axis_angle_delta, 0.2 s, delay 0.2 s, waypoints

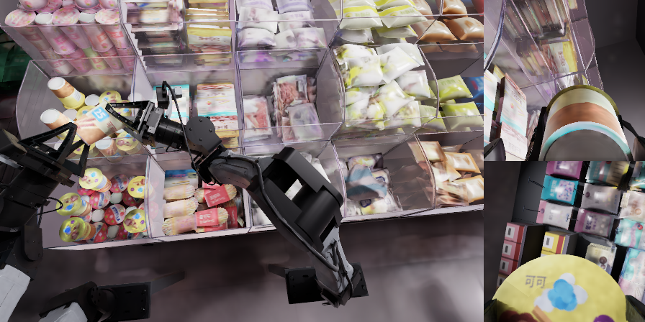R 376 186 305, 27 91 32, 22 26 -94, 66. L 326 259 305, 89 -46 -2, -10 -23 97, 70. Camera 83 -38 705, 39 -7 -92, -8 -100 4

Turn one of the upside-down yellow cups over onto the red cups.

right position: -0.7 1.0 -1.5; rotation: -0.75 -0.66 -0.06 10.6; gripper: 5.2
left position: 1.5 3.5 1.5; rotation: 0.94 0.26 0.21 10.0
